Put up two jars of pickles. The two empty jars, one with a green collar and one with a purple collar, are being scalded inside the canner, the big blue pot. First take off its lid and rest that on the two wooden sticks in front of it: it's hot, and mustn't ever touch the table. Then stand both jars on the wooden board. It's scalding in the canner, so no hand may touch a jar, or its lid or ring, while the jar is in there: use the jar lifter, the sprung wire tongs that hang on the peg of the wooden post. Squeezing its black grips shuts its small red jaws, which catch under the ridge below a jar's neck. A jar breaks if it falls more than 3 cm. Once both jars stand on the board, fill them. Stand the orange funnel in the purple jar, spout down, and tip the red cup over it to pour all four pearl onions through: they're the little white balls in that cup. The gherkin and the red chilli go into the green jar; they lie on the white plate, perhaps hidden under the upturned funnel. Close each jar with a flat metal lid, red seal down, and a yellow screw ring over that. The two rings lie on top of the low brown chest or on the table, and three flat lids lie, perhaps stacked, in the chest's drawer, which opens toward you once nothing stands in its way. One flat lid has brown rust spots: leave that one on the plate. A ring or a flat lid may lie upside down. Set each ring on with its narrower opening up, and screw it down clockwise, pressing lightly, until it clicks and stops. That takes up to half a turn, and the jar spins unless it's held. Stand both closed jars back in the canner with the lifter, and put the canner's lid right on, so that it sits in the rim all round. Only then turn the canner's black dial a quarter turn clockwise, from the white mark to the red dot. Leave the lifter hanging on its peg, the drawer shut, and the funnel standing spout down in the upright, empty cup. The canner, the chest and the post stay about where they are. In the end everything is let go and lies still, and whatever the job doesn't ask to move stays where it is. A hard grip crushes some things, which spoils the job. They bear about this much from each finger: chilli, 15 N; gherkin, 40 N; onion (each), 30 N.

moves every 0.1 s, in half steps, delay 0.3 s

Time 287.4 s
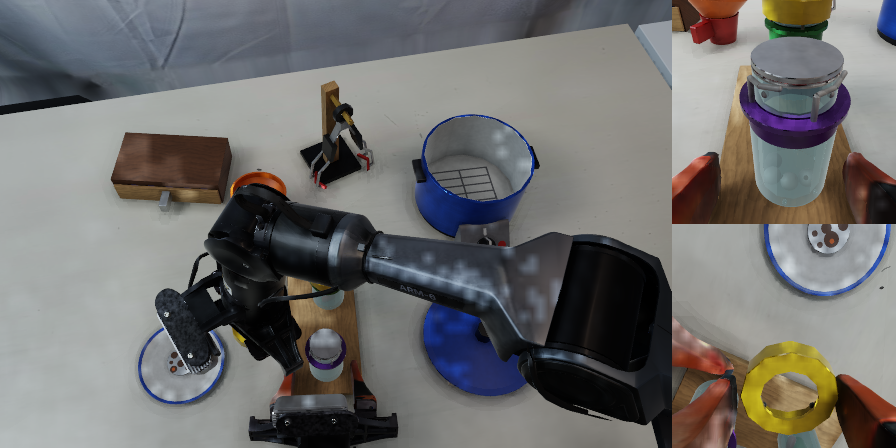C559 R473659312489599504446490583050 L490679306496535594600501504066

R541482491499452494490 L502508500496502499466
R540482488501452494490 L502508500498502500480
R540482486501454494490 L500508500498500500491
R542484487499454494490 L498508500498500500491
R541484489499452494490 L498506500498500502491
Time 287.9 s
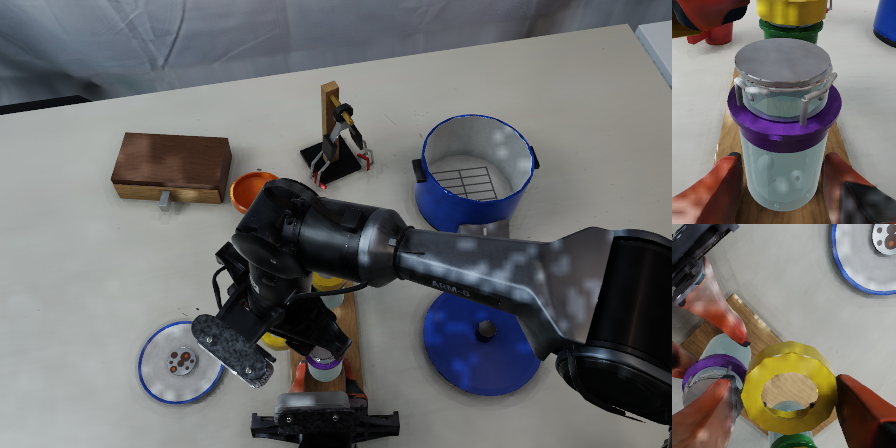C559 R480658311492600502421493560050 L490679306497535594600501503041

R543484491499452494490 L498506500
R541484493501456494490 L498506498
R530486494501468496490 L498506498
R522494495499480496490 L498506498
R517502498498488498490 L498506498
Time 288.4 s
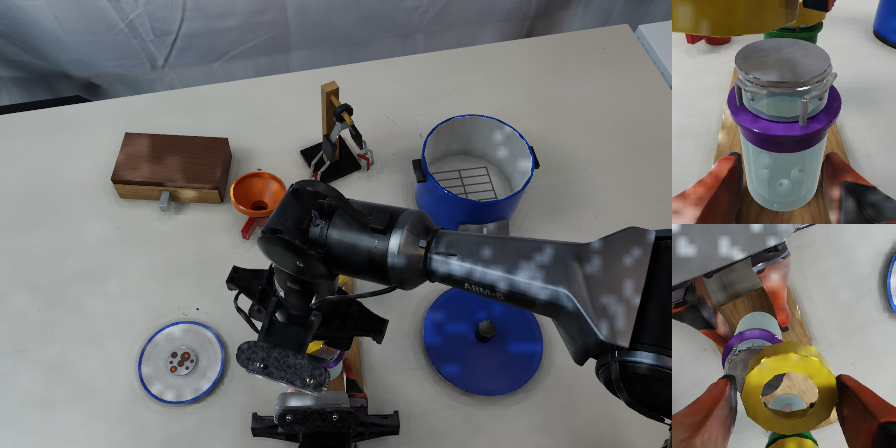C559 R486657309496600500405496531050 L490679306497535594600500503042

R515506499499492496490 L498506498
R512508501498492498490 L498506500
R508508502500492498490 L500506500
R508510502500492498490 L500506498
R505504503 L498506498
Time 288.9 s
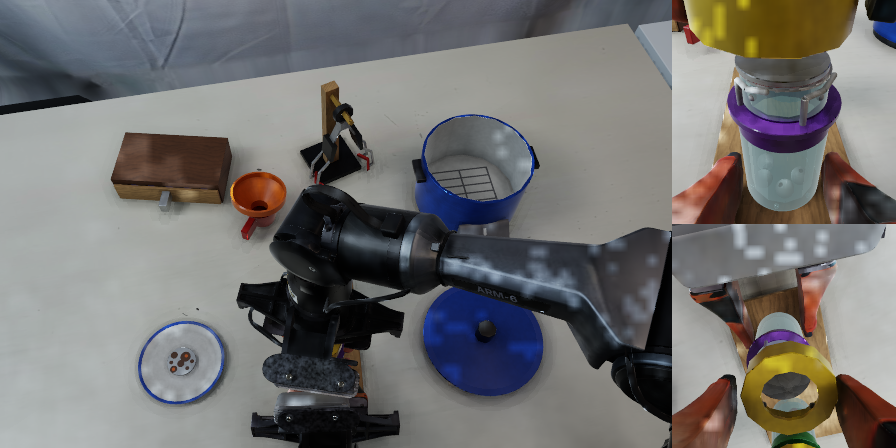C559 R489658307498600499402499518050 L490679306497535594600500503042

R503502503 L498506500
L500506500
R503500503 L498506498
R503498503 L498506498
R502498502 L498506500
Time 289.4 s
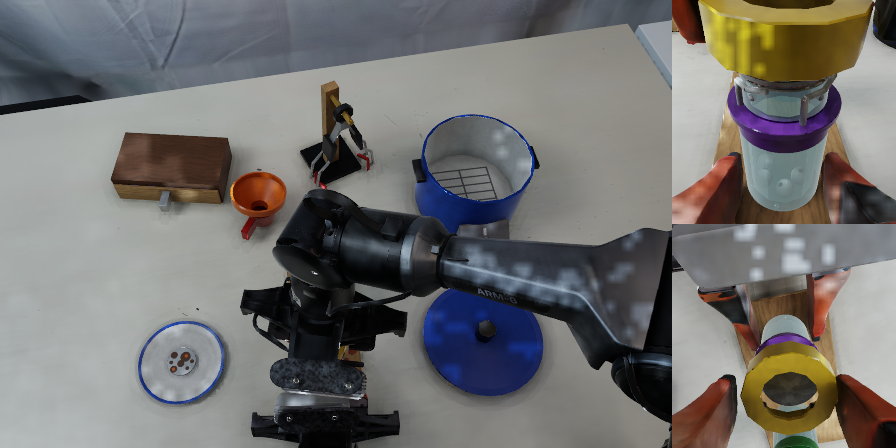C559 R490659307500600499401500515050 L490679306497535594600500503042

R502498502 L498506500
L500506498
L498506498
L498506498
L500504498
L498506500
R499500504 L498506500
R497502505 L500506498
R496504507 L498506498
R494506507502500500490 L498506498
R495506505 L498506500
R495504503 L500506498
R496502501 L500506498
